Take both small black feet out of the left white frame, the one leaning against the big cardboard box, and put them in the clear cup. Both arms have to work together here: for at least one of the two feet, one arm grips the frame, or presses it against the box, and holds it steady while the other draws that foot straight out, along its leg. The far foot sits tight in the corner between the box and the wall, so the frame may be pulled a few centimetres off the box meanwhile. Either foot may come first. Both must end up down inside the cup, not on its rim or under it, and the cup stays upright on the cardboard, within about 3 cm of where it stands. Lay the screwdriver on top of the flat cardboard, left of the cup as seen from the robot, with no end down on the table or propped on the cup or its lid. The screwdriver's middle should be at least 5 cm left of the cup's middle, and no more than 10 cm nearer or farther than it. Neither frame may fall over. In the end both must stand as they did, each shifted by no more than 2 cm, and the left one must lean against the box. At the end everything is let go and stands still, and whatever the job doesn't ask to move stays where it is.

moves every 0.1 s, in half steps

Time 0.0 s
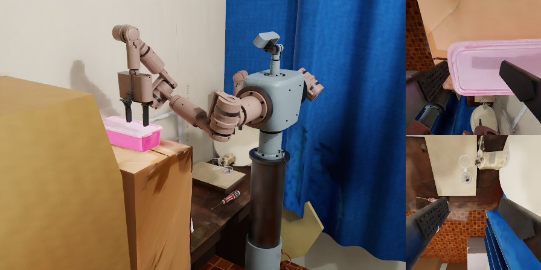C520 R554688790501600503558497582082e602654779 L439610593500600500419500558082e466579629

Le500498500
R504502499 L499498498502500499500e502492499
R506502501 L498498497503500498500e502484496
R503502500 L498498494505500496500e504476495
L497496492506502495500e505468494
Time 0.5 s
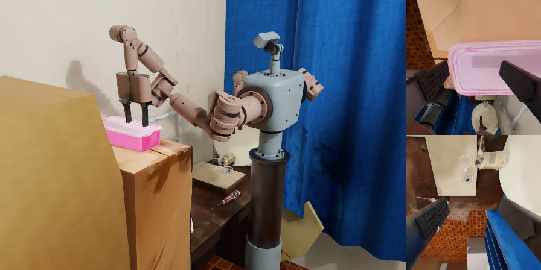C520 R554688790501600502558497582082e602654779 L439610592503600503419501559082e467575628

L494496492508504494500e509462491
L494498492508506494500e510458490
L495498494508510494500e512452489
L494498495508512494500e515448487
L490500497507514492500e515446484
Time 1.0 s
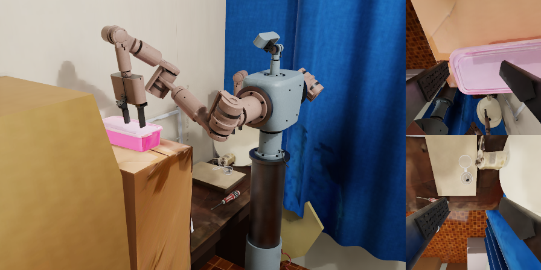C520 R554688790501600502558497582082e602654779 L437610590509599508425502566082e470564626

L488500501507518492500e517442480
L486502505508522494500e519440479
L484502509508526497500e522440476
L481500514506528498500e524442475
L479500523504530499500e526442474
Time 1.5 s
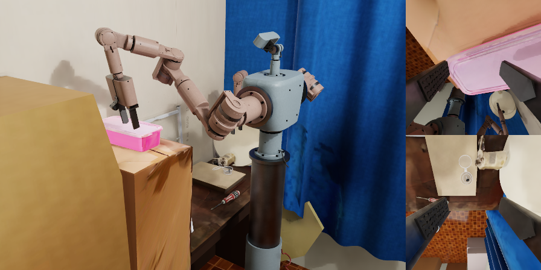C520 R554688790501600502558497582082e602654779 L432611592516598510443501582082e475550620

L475498530505534504500e527444473
L471496538505538506500e528448474
L468492548504540509500e530448473
L468488558504540512500e532452472
L467482566505540516500e534454475
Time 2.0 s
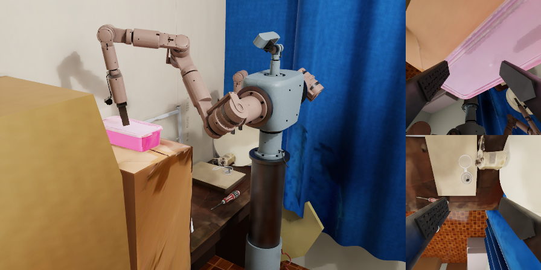C520 R554688790501600502558497582082e602654779 L424610604511599508475495597082e482537613

L468476575504542519500e534458475
L471470583504542522500e534460475
L474464590505542524500e532464476
L480458594506540522500e529468479
L485454598506538522500e529472479
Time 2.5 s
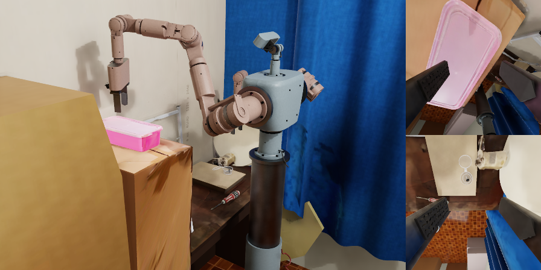C520 R554688790501600502558497582082e602654779 L417602627494599510514491599082e490528608

L493452599506536522500e529474482
L499450597508534524500e531476485
L504448591508530524500e531478485
L510450585507526520500e528482487
L514454577506524518500e520486490
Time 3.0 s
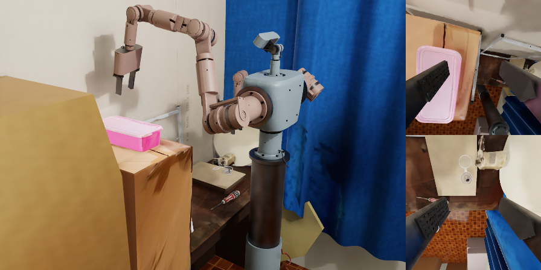C520 R554688790501600502558497582082e602654779 L417589651479596520544491589082e497522604

L513462562506520515500e519488491
L514466549505516511500e517490493
L510476535503510508500e511494495
L507486520502506506500e508496497
L504494505e505496496
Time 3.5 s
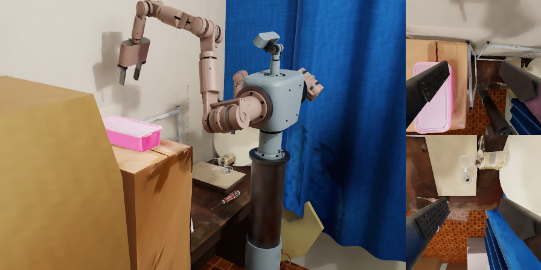C520 R554688790501600502558497582082e602654779 L420583661473593526555493583082e500521603

hold
hold
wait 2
R489502491500496503500 L499504498
R477504482498494507500 L498506501
R450510462496488515500 L495508504500498500494
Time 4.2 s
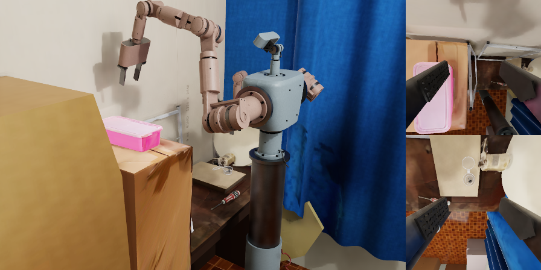C520 R550688787497600502555500583082e601655777 L419583661472592526555493583081e500520603

R430514445497482520500e498510487 L494512505501498502494e486492481
R413516425495478524500e496514481 L492518506501500502494e484490475
R406516418493472528500 L491518504
R400512410491472529500 L488522507503500500495
R403510405491474529500 L486526508
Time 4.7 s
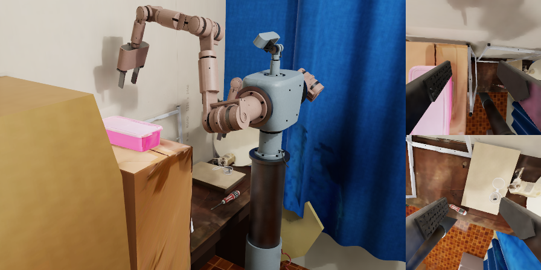C520 R527691768474596493534516593082e598660769 L417587663471592527554493584073e498520600

R407504402492474530500 L484532509502500503495
R410500397491474529500 L483536510e484496485
R416494395493474528500e490516463 L484536512502498503494e476496480
R419492393493474528500e492516466 L483538515504500505495
R424488389494472529500 L479540513502500503495
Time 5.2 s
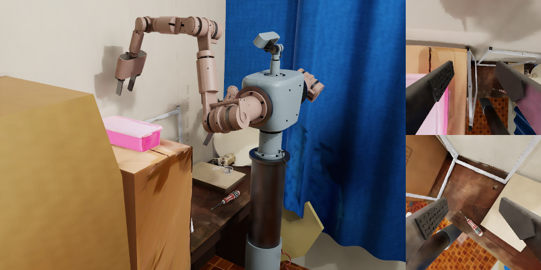C520 R504690741453586479505526596082e595665758 L412596666467590529554492584066e495520599

R428484387492472530500 L479542513502500503500
R434480385491474529485 L479544513502500503495e476506495
R440478388490474527485 L481540511502500503500e474506492
R446474381491474529477 L479540513502500503494
R451472382491474529481 L479542513502500503495
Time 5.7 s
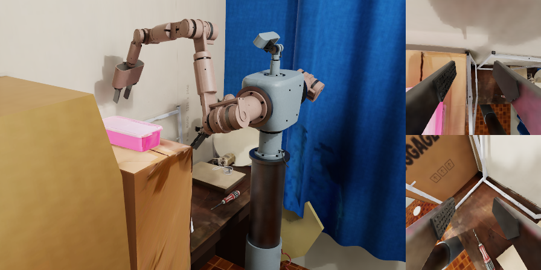C520 R487683712439569460473529592057e593669746 L406607670464588532555492583058e490522600

R459468379491474529486e496508464 L479544513502500503495
R463466381491474529492e494506465 L480542510502500503500e476510500
R471466382493472528500 L480542510502500503495e473512497
R477466383492474526500 L482542513504500502495
R483462381491474529500 L481542511504500502500
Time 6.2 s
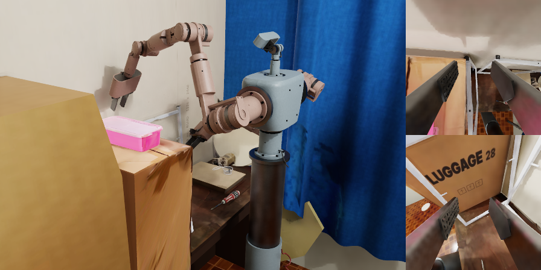C520 R479674682436549441444523580048e592671735 L401617674461586534555491583052e485525602

R488462382491474529500 L481540511502500503500
R495464388490474527500 L484534509
R501462386490474527500 L485532506501498502500
R509462390490474527500e494498475 L488526507e480510500
R514464393492474526500e490494480 L489522505501500502500e479508495
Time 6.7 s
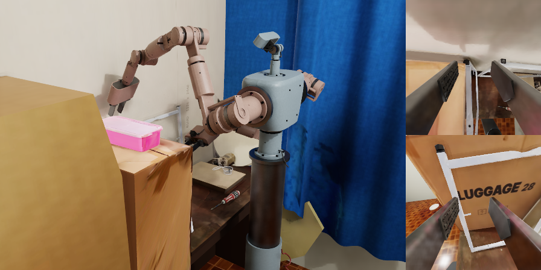C520 R479665653442528423422510562047e590672726 L397625676459584535554491584052e481529605

R516470409494478522500 L492520506
R514470418493480520500 L492516503501500502500
R510480443493486515500 L495512504
R507486462496492508500e490494503 L496508501
R503494483e494494512 L497504500e491500491
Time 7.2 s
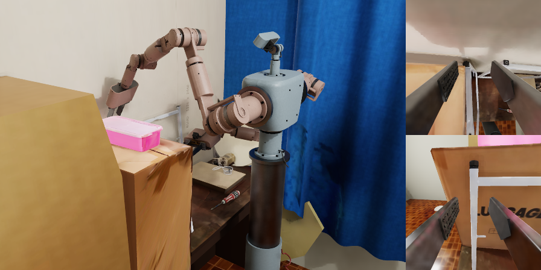C520 R483660637450516415414500550047e588671721 L395628677459584536555491583052e479530605

R500500497 Le493498490
hold
hold
hold
R495502494500500500495
R492504489500500500495
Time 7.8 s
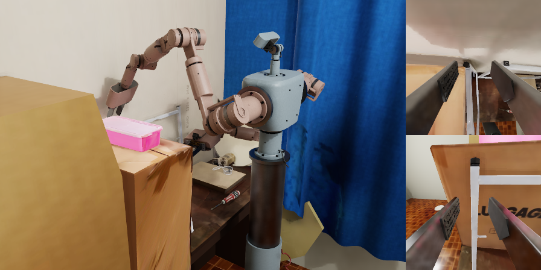C520 R482661636450517415414500550045e588670721 L395627677458583536555491583052e479530604

R486508478500498500494
R482510471500498500495e480488497
R479510468500500500494e482486499
R479512468500500500495
R479510468500500500494
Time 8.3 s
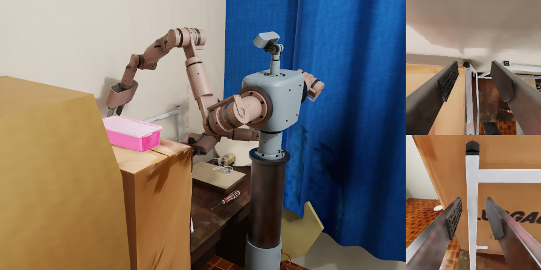C520 R477664629451517415414500550036e583667719 L395627677458583536555491583052e479530604

R481510467
R486506473
R489504481e483488507
R494502492498500501477e489492515
R499502498500500500477
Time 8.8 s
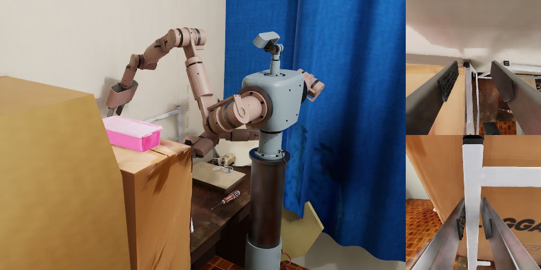C520 R474664624451516414413500550019e580664717 L395627677458583536555491583052e479530604

R500502500500500500490
R500500500500500500494
R500500500500500500494
R500500500500500500494
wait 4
R501500502 L501502502501500502490
R504500505 L501502504501500502490
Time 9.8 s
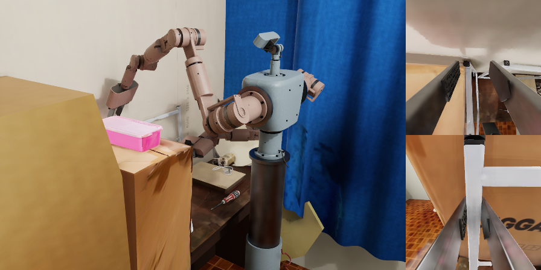C520 R474664624451516414413500550017e580665717 L395628677458583536555491583045e479530605

R505500511498500501490 L501502509500500500486
R507498512497500502490 L504504512500500500489
R510498517495500504504e509506526 L503508515498500501491
R511498522495500504500e510508530 L503510518498500501494
R510500525495500504490 L502514516e487510502
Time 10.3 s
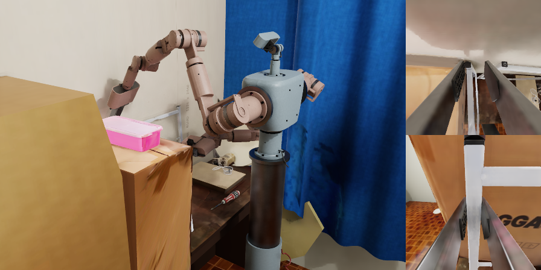C520 R476663628450511414413500550017e583667721 L396630680458583536554492584030e479532607

R511500522495500504490 L501518514e484510499
R511500519495500504504 L498522511
R510498520495500504500 L497524510
R507500517497500502490e507504520 L496522505
R505500511e505502521 L497520502
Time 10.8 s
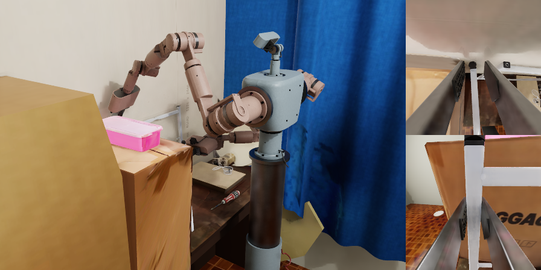C520 R479663632451506413413500550017e586669724 L396635683458583536555492583030e476535609

R503500508498500501504 L498514501
R501502504 L498510501e487502492
R501502502500500500490 L498506501e487500489
hold
R498502501500500500504
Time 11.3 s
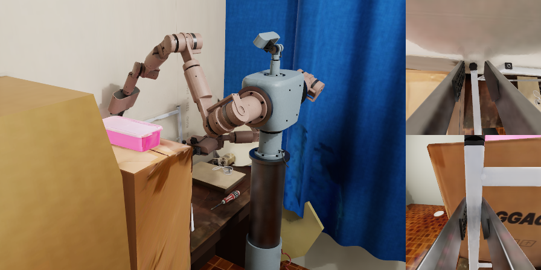C520 R479663633451506413413500549017e587669725 L395636683457583536555492583030e475536608

hold
R500500500500500500490
hold
R500502500500500500504
R500500500 L500504500
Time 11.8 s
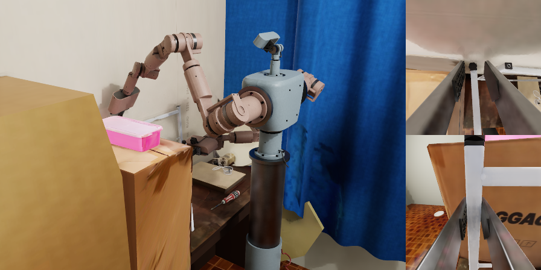C520 R479663633451506413413500549017e586669725 L395636683457583536555492583030e475536609

R500500500500500500490 L497508500
L494518502501502502500
R498500501500500500504 L492524503
L496526501
R500500500500500500490 L497524502
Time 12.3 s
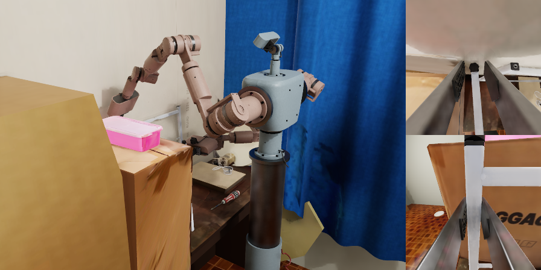C520 R479663633451505413413500549017e586669725 L394641684457583537555491583030e473538610

L498522501e484512499
R500500500500500500504 L498520501e485510496
L501514502
R500500500500500500490 L501510502
L500506500
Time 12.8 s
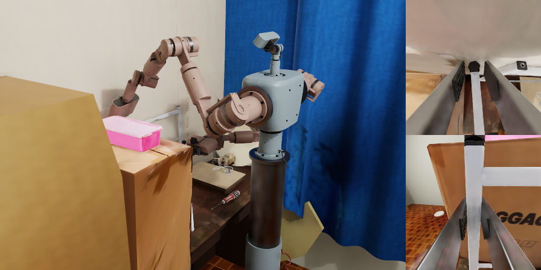C520 R479663633451505413413500549017e586669725 L394645684457583537555491583030e471540610

R501500502500500500504
hold
R500500500500502500490
L500500500500500500495
R500500500500500500504 L500500500500500500495
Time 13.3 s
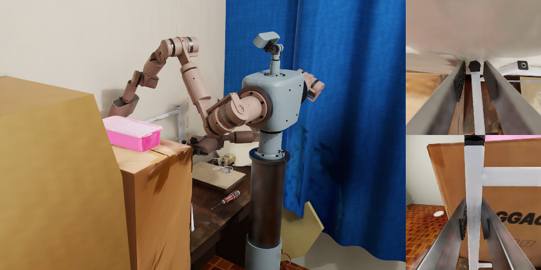C520 R479663633451506413413500549017e587669725 L394645684457583537555491583027e471540610

L500500500500500500495
R498500501500500500490 L500498500500500500495
L500500500500500500495
R500500500500500500504 L500500500500500500495
L500500500500500500495
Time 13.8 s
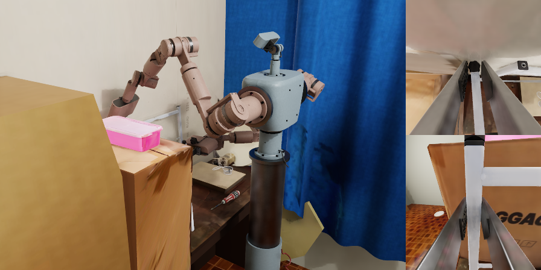C520 R479663633451505413413500549017e586669725 L394645684457583537555491583020e471540610

R500500500500500500490 L500500500500500500495
L500500500500500500495
R502502499502502499504 L500500500500500500495
L500500500500500500495
R500500500500500500490 L500494500500500500509
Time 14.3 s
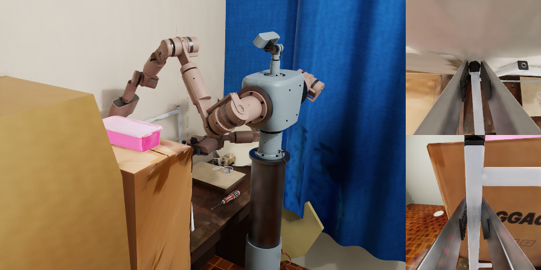C520 R479663633451506413413500549017e587669725 L394645684457583537555491583018e471540610

L500488500
R500500500500500500504 L499478498
L499472498
R500502500500502500490 L499468498
L499470498
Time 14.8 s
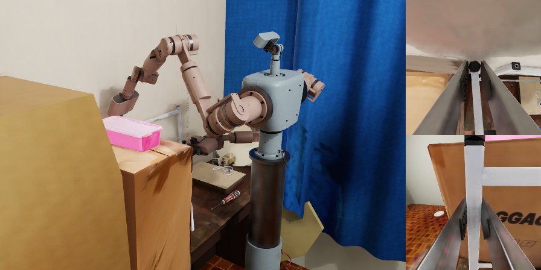C520 R480663633451506413413500549017e587669725 L394640683458583536555492583018e471538608

R500500500502500499504 L499476498e490492480
L499482498e487496479
R500500500500500500490 L499490498
hold
R500500500500500500504
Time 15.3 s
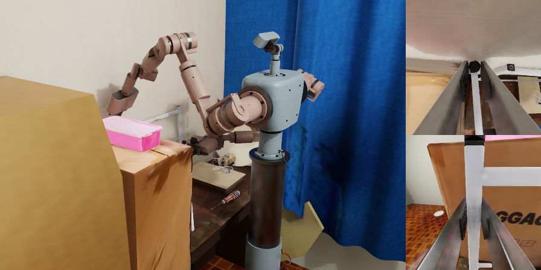C520 R480663633451506413413500549017e586669725 L394637683458583537555492583018e470537605

hold
R498500497500500500505 L504498499500500500505
R496500495 L509496499
R495500489503500498500 L519492496
R492502486 L528488494
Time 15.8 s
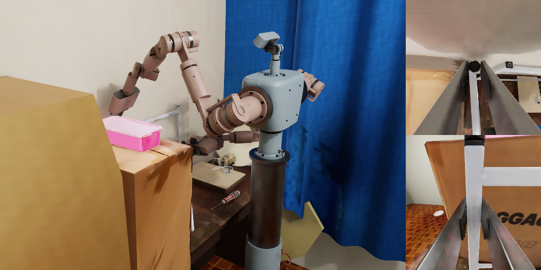C520 R479663631451507413413500549017e585668724 L396636682458583536555492583018e472534604

R489502481505500496500 L537482493
R488502477506500495500e476482508 L545480490
R486502478506500495500e476480508 L546478491
R489504478506500495500 L546476491e530470483
R490502480505500496500 L540480491e524474482
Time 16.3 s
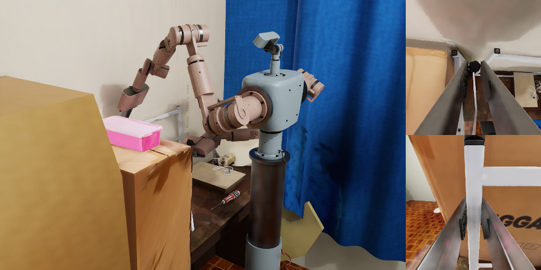C520 R476664626451513414413500550017e580664724 L408631680458583536555492583018e481527602

R490500483503500498500 L532484494
R493500488 L522488496
R496500491502500496500e487488509 L513490498
R498500494e489490513 L506496498
hold
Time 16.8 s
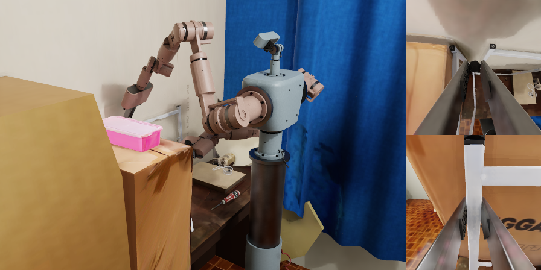C520 R474664624451516414413500550017e578662724 L412629679458583537555492583018e484524600

hold
hold
R502500499500500500518
R502500499500500500518
R500500500500500500508
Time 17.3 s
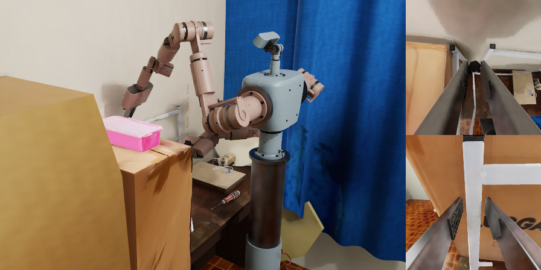C520 R474665624451516414413501550034e578662725 L412629679458583537555492583018e484524600

hold
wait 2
R504498505
R508496511
R514494522
R517492530
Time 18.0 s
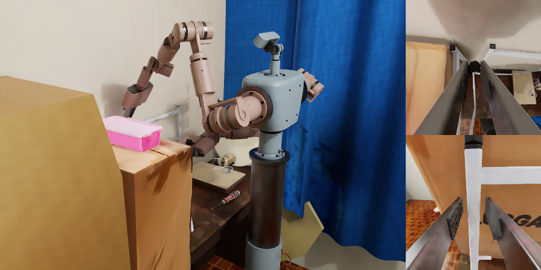C520 R476664627450516415414501550035e579663728 L412629679458583537555492583018e484524600

R516480533
R515468531
R510448520
R504436509
R496434498
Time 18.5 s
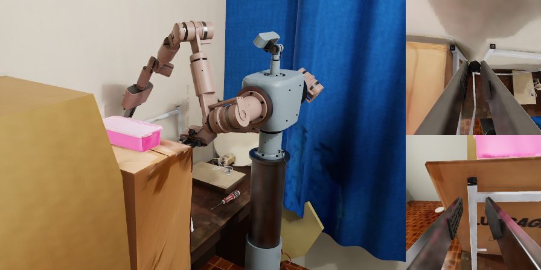C520 R478652632450516415414502551035e577660736 L412629679458583537555492583018e484524600

R493436488
R491452481
R491468481
R492486486e484482502
R495496489e489486505
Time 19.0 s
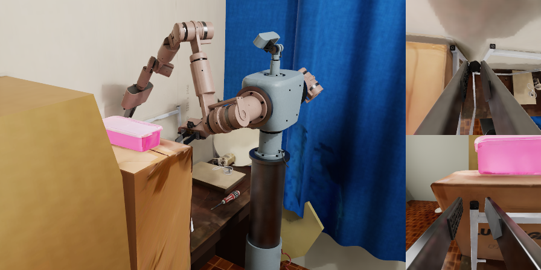C520 R477644628451516415413500550035e572655736 L412629679458583537555492583018e484524600

R496498495
hold
hold
hold
R496502495
R492502489
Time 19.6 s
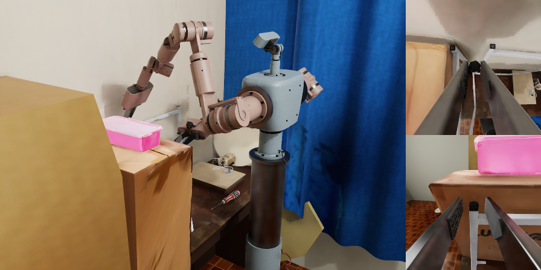C520 R476644627451517415413501550035e571654736 L412629679458583537555492583018e484524600

R487504479498500501496
R487504475
R489502478
R491502484e489488491
R496502491e491490501
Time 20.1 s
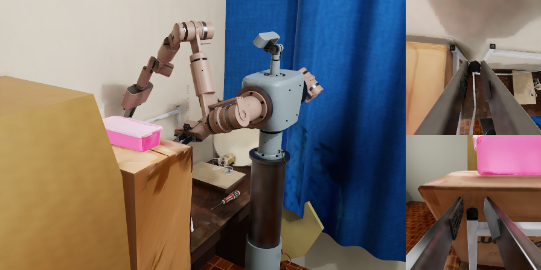C520 R473645623450516415414501550032e569653732 L412629679458583537555492583018e484524600

R499502496
hold
hold
hold
R500500500500500500495
R500500500500500500495
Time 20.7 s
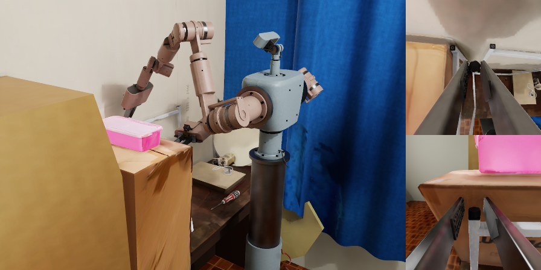C520 R473645622451516414413501550029e569652732 L412629679458583537555492583018e484524600

R500498500500500500495
R500500500500500500495
R500500500500500500495
R500500500500500500495
R500500500500500500495
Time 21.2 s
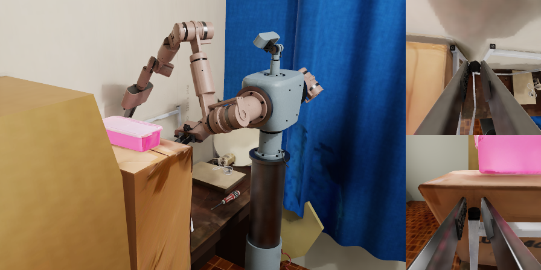C520 R473645622451516414413501550022e569652732 L412629679458583537555492583018e484524600

R500500500500500500495
R500500500500500500495
R500500500500500500495
R500500500500500500495
R500500500500500500495
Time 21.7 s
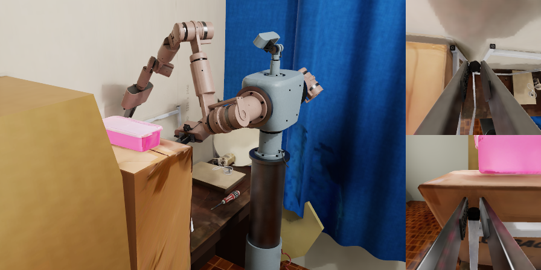C520 R473645622451516414413501550017e569652732 L412629679458583537555492583018e484524600

R500500500500500500495
R500500500500500500495
R500494500500500500509
R499488498
R498480497
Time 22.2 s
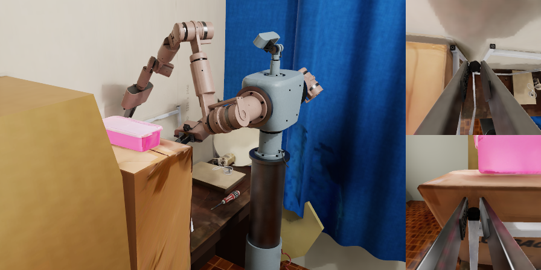C520 R473645622451517415413501550017e568651732 L412629679458583537555492583018e484524600

R496472495
R498468494
R498470497e482474513
R498476497e485474513
R497484500
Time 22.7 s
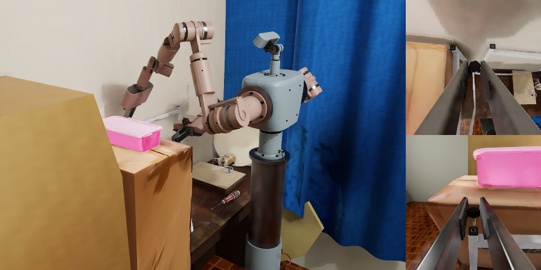C520 R472637621450516415414501550017e565646734 L412629679458583537555492583018e484524600

R499492498
hold
hold
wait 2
R504504512502500499505
R509508523
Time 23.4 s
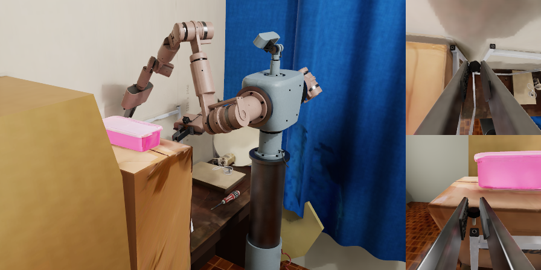C520 R472636622451516415414501550017e565646736 L412629679458583537555492583018e484524600

R511530546508500497500
R513550565512500493500
R511572583517502490500
R510588595521502487500 L501500502
R509598600522502486500 L506502508501506502500e487502492
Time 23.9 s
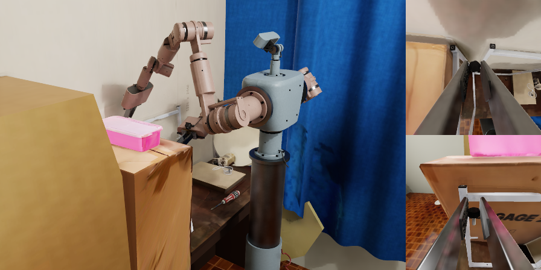C520 R476653641452531418414501551017e569645750 L412629679458583537556492583018e484525601

R511598603522502486500 L511506515501510502500e484504492
R517598604524502485500 L520512530502516503500
R519596605524504485500 L528516542504522505500
R522592605522502486500e531504542 L537522550503530508500
R525592608522502486500e532506536 L544526557505534506500
